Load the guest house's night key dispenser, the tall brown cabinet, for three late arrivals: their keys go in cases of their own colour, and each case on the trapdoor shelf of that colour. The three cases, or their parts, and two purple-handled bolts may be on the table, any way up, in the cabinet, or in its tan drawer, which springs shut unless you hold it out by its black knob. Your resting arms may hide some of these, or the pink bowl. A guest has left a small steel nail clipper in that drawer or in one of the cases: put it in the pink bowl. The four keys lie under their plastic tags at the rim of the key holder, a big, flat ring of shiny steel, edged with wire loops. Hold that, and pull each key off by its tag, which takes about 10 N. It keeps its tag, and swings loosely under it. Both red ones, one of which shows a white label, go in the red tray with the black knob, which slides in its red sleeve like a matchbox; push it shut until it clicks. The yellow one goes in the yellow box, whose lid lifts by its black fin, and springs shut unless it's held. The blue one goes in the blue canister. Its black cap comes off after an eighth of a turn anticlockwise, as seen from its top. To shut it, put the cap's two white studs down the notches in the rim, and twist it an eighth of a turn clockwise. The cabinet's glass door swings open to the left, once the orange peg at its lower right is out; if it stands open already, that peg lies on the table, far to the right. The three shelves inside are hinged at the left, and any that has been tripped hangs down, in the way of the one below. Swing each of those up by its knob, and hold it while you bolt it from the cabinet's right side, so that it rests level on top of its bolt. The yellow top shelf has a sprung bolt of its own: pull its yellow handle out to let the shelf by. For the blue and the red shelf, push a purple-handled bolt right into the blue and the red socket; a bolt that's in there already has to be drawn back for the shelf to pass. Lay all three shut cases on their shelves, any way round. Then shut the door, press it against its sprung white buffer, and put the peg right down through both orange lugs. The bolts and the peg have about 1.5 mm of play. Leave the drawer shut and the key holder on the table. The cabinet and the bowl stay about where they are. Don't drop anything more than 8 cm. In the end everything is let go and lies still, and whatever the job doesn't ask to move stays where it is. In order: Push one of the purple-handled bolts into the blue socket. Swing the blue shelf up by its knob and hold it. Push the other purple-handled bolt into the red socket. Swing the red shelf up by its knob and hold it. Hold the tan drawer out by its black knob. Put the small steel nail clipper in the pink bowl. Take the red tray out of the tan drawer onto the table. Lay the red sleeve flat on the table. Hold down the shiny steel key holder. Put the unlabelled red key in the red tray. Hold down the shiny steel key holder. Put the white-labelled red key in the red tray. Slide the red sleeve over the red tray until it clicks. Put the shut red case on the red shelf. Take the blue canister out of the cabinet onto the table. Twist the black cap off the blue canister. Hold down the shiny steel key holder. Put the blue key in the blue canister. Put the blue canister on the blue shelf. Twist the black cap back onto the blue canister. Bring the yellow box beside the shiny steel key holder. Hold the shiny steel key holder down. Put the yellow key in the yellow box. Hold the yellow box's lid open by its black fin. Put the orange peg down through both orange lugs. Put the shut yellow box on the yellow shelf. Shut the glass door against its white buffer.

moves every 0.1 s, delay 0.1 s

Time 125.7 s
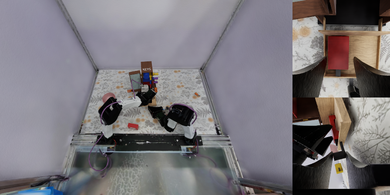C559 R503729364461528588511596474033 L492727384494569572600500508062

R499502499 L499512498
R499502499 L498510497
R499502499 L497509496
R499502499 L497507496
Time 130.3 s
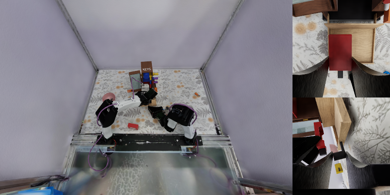C559 R503729364461528588511596474033 L492717378493571570600503508049

R499502499 L500487503
R499502499 L499493502
R499502499 L498497501
R499502499 L498498502
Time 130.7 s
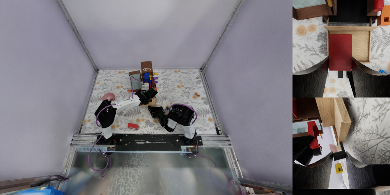C559 R503729364461528588511596474033 L493714378494570571600501508049

R499502499 L498497502
R499502499 L499497502
R499502499 L499497502
R499502499 L499497502
R499502499 L499497502
R499502499 L499497502
R499502499 L499497502
R499502499 L490487496505505503490
R499502499 L482476489509510506490
R499502499 L481478488509510506490
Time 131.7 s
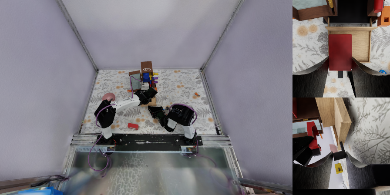C559 R503729364461528588511596474033 L491712378495569572600501506049

R496501513 L482475487512513508490
R493500527499502500490 L487477488513515510490
R491500527 L490489489510513510490
R491500534498503500490 L493490490511515511490
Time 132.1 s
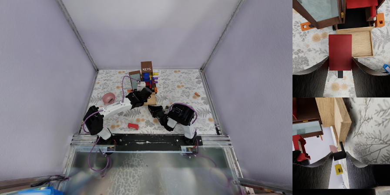C559 R503729367462529588512596474033 L484700375500559580600505497049

R492500537498503501490 L497491493513516510490
R492500544498504502490 L499499493515519512490
R491500547497504503490 L503501494517520512490
R492500547497505503490 L508501496519521511490
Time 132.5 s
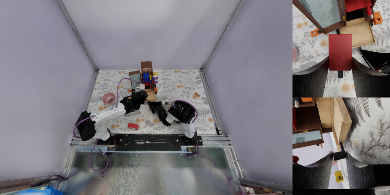C559 R502729377465530589514595473033 L481696372507549587598514484049

R492500547496505504490 L510500498520522511490
R492500547496505504490 L511499498520522510490
R492500548496506505490 L513496498520522509490
R493500535497505506490 L514494498520523508490
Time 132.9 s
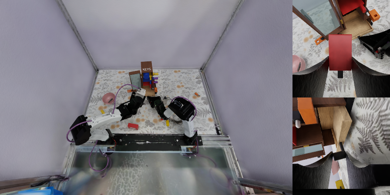C559 R501729390469532589516595472033 L479696371517536592591529472049

R494500521497504506490 L515495497520524508490
R495500510497503507514 L515495496520525509490
R497500508497504507514 L516495495521526509490
R497500508497504507513 L516494495521526508490
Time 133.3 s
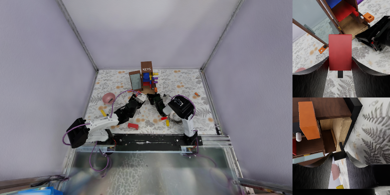C559 R501729395470534589517594470039 L480695370531523592582543462049

R497497509499504508500 L514494494521526508490
R501493496499504508500 L514493493521525508490
R506491482499504507500 L515492492520525507490
R507490477498504507500 L515493492517522506490
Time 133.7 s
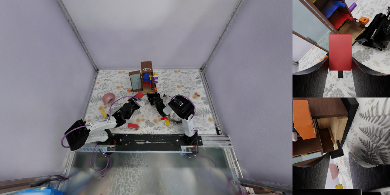C559 R501730394470535589518593469046 L480694370546512588570557457049

R510487471499504507500 L515493490517522506490
R512482474499506508500 L514494488519524507490
R511482486500508509500 L513498487520526508490
R507482498501509509500 L512500486520527510490
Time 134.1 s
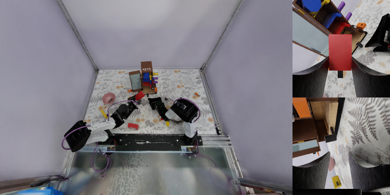C559 R503730382467538586521592467046 L480692370558503582559567456049

R509473501503503511529 L514499485520527509490
R515468495503496512529 L516499483519526509490
R516462491504493513520 L516502483516524508490
R513453490506487514500 L515503481516524508490
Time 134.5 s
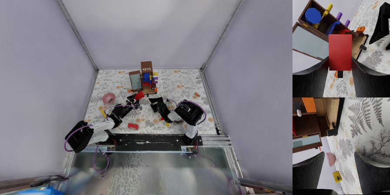C559 R507726378464538585520592468074 L480691370570496571546578458049

R508453485507481514500 L513502481518525509490
R506457481506477514500 L511504480519526510490
R503459479506474513500 L511505479520527511490
R498461480506472513500 L513499478522528511490
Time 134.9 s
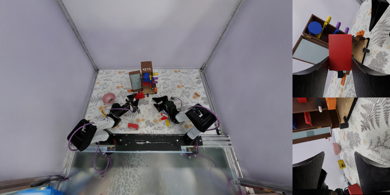C559 R513715373448531579518595475074 L481689369581492558534587464049

R496464478506470513500 L514495478523529511490
R495463480506470512500 L513496477523529511490
R495460481507470512500 L513497477523529511490
R496459481508469512500 L512500477522529511490
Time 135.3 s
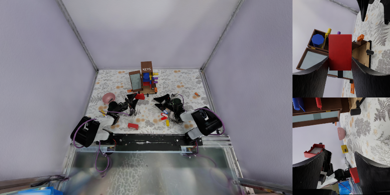C559 R514708368427523564516597483074 L481688368591492541520595476049

R497459481508469512500 L511503477521529512490
R498460481507469512500 L510505477520529512490
R499463480506469511500 L509506477520528512490
R500466480505469510500 L516513479513523510490
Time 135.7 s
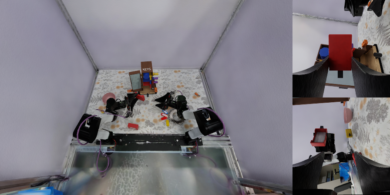C559 R514700362410513543511599492074 L482684365598494520507600494049

R501468480505470509500 L523519481506517507490
R494474485503476508500 L526523484500512505490
R489479490501482506500 L525523486497509503490
R485484497499488505500 L519520491496506502490
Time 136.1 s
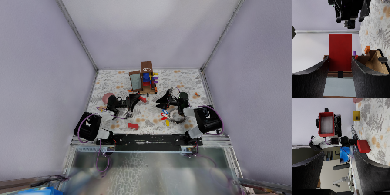C559 R514694356402505518505600501074 L487685362600498507502600504049

R485486501498492504500 L514516496497504502490
R489487504498496504500 L513513497498503501490
R493489507497499503500 L513511496499503501490
R496490509497500503500 L514512495498503501490
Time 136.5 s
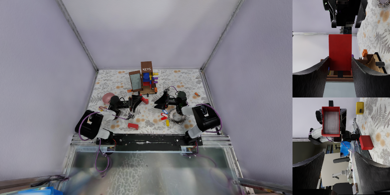C559 R511693353400503509504600503074 L490687361600499506501600503049

R497491510496501502500 L514513495498503501490
R497491510496501502500 L514512496499503501490
R497491510496501502500 L511511496499503501490
R497491510496501502500 L508509496499503501490
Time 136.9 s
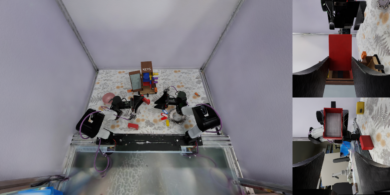C559 R511692353400503509503600503074 L493688361600499506501600501049

R497491510496501502500 L506508495500504501490
R497491510496501502500 L505508495500504501490
R497491510496501502500 L505509494499504501490
R497492509496501502500 L505510493499504501490
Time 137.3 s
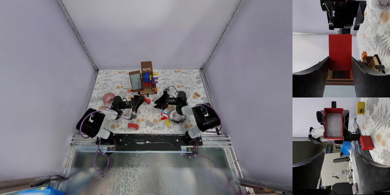C559 R511692354400503509503600503074 L494688361600499506501600502049

R498496506496501502500 L506510493499504501490
R499498503497501501500 L505510493499504501490
R499498502 L505510493499504501490
R499498502 L505510493499505501490
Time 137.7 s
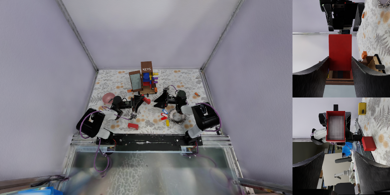C559 R510691355400502509502600500074 L493688362600499507501600502049

R499498502 L505510493499505501490
R499498502 L505510493499505501490
R499498502 L506510492498505501490
R499498502 L506510492499505501490
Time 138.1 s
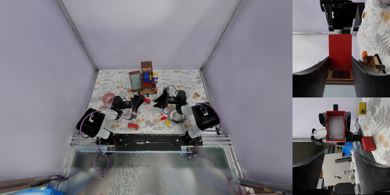C559 R510691355400502509502600500074 L494688362600499507501600502049

R499498502 L505509493498505501490
R499499502 L504507493499504501490
L504507493499504501490
L504507493499504501490
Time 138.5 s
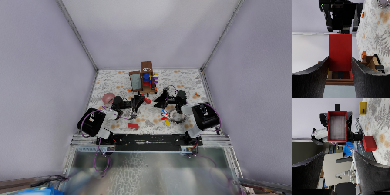C559 R510690355400502509502600499074 L494689362600499507501600502049

L504507493499504501490
L504507493499504501490
L504507493499504501490
L503506494499504501490
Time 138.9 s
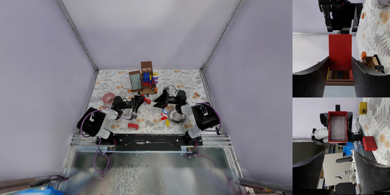C559 R510690355400501509501600499074 L494689362600499506501600502049

L502505495499503501490
L500502496
L500502497
L500502497
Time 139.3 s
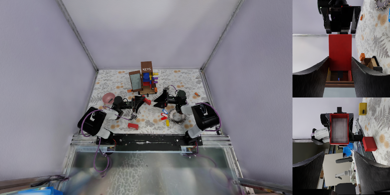C559 R510690355400501509501600499074 L495690361600500504500600501049

L500502497
L500502497
L500502497
L500502498
L500502498
L500502498
L500501498
L500502499
R494500501 L500502499
R487500502
R481500504
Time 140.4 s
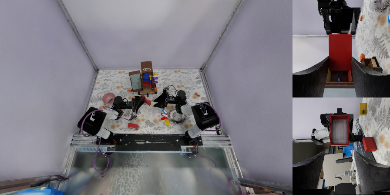C559 R509690356400501509501600499074 L495690360600500504500600501049

R480500505
R480501507
R481501507
R487502506
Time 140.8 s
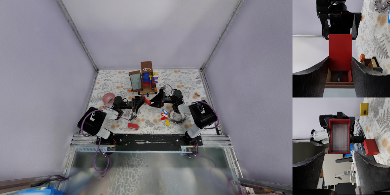C559 R503690356400501508501600500074 L495690360600500503500600501049

R494502505
R499501504499502500460
R501501503499501500460
R501501502499501500460
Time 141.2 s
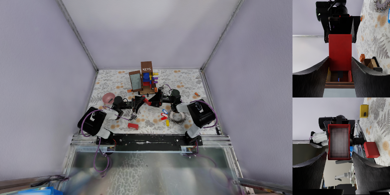C559 R500690357400501508501600500056 L495690360600500503500600501049

R501501502499501500460
R501501502499501500460
R501501502499501500460
R501501502
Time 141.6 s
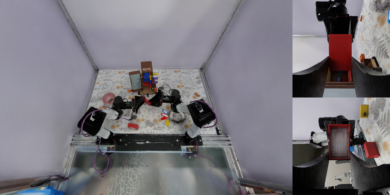C559 R500690357400501508501600500048 L495690360600500503500600501049

hold
L499501499500500500524
L499501499500500500524
L499500499500500500523
L499500499
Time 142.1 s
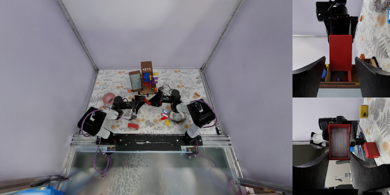C559 R500691357400501509501600499048 L495690360600500503500600501071

L499501499
L499501499
L499501499
L499500500
L499501499
L490501499
L483502498
L479501498
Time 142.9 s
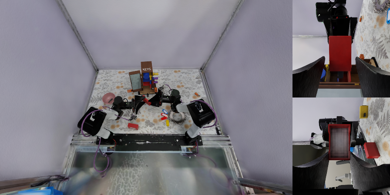C559 R500691358400501509501600498048 L494691360600501503499600500072

L481497500
L484492499
L487492498
L486492499
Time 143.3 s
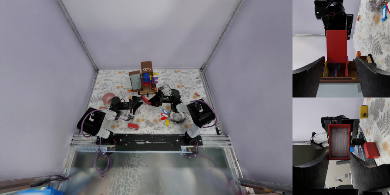C559 R500691358400501509501600498048 L489693360600501503499600499072

R500499499 L487493499
L487493499
L488494499
R500499499501500500490 L489495499
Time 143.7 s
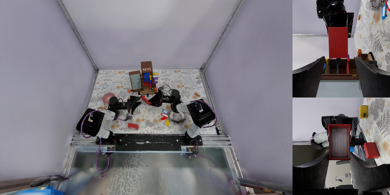C559 R500691358400501509501600498048 L486692360600501503499600501072

L492495499
L494496499
L496496500
L496496501
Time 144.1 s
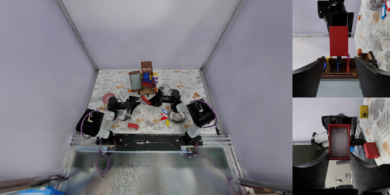C559 R500691358400501509501600498048 L485692359600500502500600501072

L496496501
L496496501
L496496502
L496496502
L496496502
L496496502
L496496502
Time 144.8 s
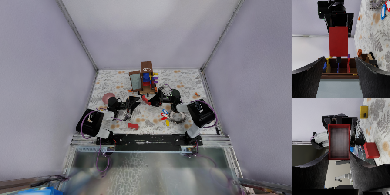C559 R500690358400501509501600499048 L485692359600500501500600501072

L496496501
L497498500
L499499500
hold
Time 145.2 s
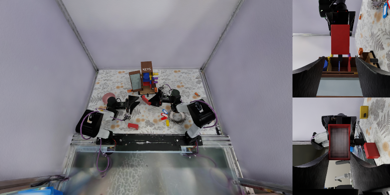C559 R500690358400501510501600500048 L484690360600500503500600501072

hold
hold
R501504500507497497490 L498506494492497504481
R501508500514495494490 L497511488485495508481
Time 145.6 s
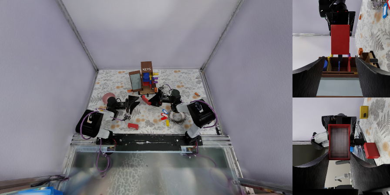C559 R500691357400501509501600500048 L484690359600500503500600501069

R501510501520493492490 L495510485481493511487
R501508503524492492490 L495513487478492513500
R500508504526491492490 L495526488473491515500
R500510503526490491490 L495530489470491516500
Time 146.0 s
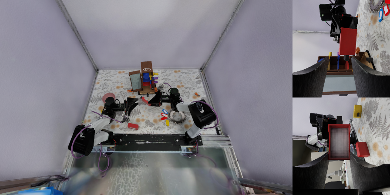C559 R500694357400507505508598516048 L481688354600506507495599490053

R499512500526489491490 L494531487470490517500
R498513498525488490490 L492529485471490517500
R498514497525488490490 L491527483472491517500
R499514498525489490490 L491525482472491516500
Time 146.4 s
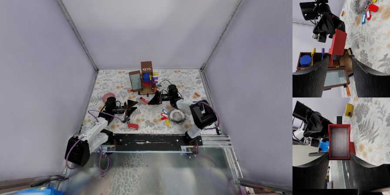C559 R500697359401517500515590540048 L480694350597521513484592465053

R499514496525489490490 L491524481472491516500
R499514497525489491490 L490522480472491516500
R499514499525490490490 L490520480473490516500
R498513501525490490490 L489518480473490515500
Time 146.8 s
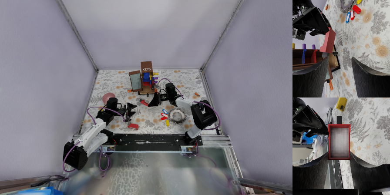C559 R500702358404527495518577561048 L477700344592537513476579443053

R498513501525490490490 L489519479473490515500
R498513502526490490490 L489518479473490515500
R499513502525490490490 L489516479474491515500
R499513503525491490490 L490515479474491515500
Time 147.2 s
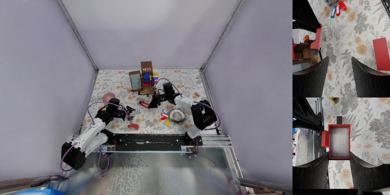C559 R499706357407537494518558579048 L474705338585552510473559424053

R498514504525490491490 L489514479474491515500
R497516505524490491490 L490512478475491515500
R495516508524488491490 L490512478475491515500
R493517510523487492490 L490511477476491515500
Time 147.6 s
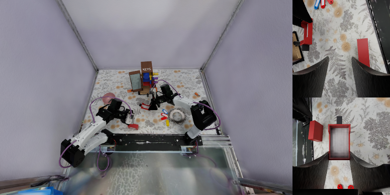C559 R500712357412547495515537592048 L472710332577564503474535410053

R490520512522485492490 L490510478477491514500
R489526512520483491490 L490509478477491513500
R489529511517483491490 L494514482482493511500
R490526510515484493490 L498518485486496508500
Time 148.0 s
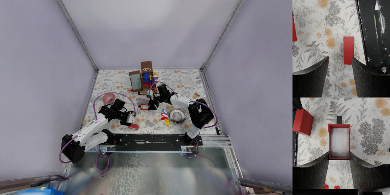C559 R497716359417555494503515599048 L469714326568573493479511403053

R491522508512487494490 L502518489491498506500
R493515506508491496490 L501516492494499504500
R494513504505493497490 L501511496496499503500
R495513503503495498490 L502505499
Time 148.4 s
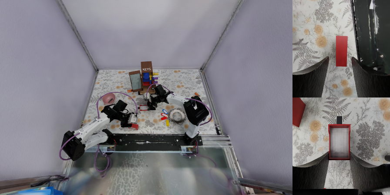C559 R495722361421560491491503600048 L468719322564576489482500402053

R495514503501496499490 L502502500
R495515502500497499490 L502502499
R494515502 L502502499
R493514503500498499490 L502502499
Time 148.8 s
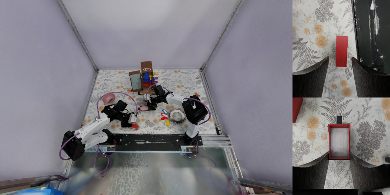C559 R496725361422562490488501599048 L468719322564576489484499401053

R493514503501497500490 L502502499
R494512502 L502502499
R494509502 L502501499
R495507501
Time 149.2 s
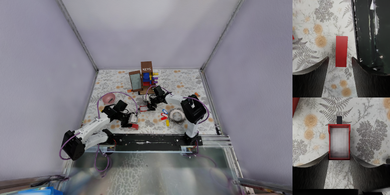C559 R495727362422562490487499599048 L468719322564576488484499401053

R495507500
R495507500 L501499501
R495508500 L501499501
R496508499 L501499501
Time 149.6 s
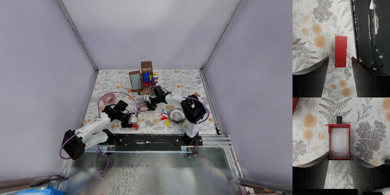C559 R495727362422562491486498599048 L468720322563576488483498401053

R496508499 L501499501
R496508499 L501499501
R496508499 L501498501
R496508499 L501498501
R496508499 L501498501
R496508499 L501498501
R496506499 L501498502
R496502500 L501498501
R497497501 L501498501
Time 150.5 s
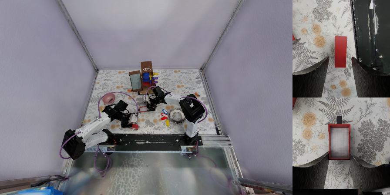C559 R495730362423563489486500599048 L468720322563576487483498401053

R497495502 L501498502
R497495502 L501498502
R497496502 L501498502
R497496502 L501498501
R497496502 L501497502
R497496502 L501497502
R497496501 L501497502
R497496501 L501498502
R497496501 L501497501
R498496501 L501498501
R498496501 L501498501
R498496501 L501497502
R498496501 L501497502
R498497500 L501497501
R498497500 L502497501
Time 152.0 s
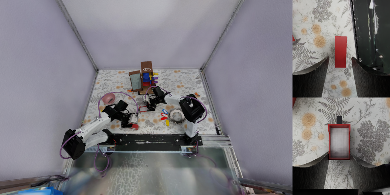C559 R494729362423563489486499599048 L468720322563577487483498402053

R499498499 L501497501
R499498499 L501497501
R499498499 L501497502
R499498499 L501498501
R499498499 L501497501
R499498500 L501498501
R499498499 L501497502
R499504500 L503506501
R499510499499500500490 L506514500502501499500
R499515499 L507522499
R500520498499500499490 L506530496
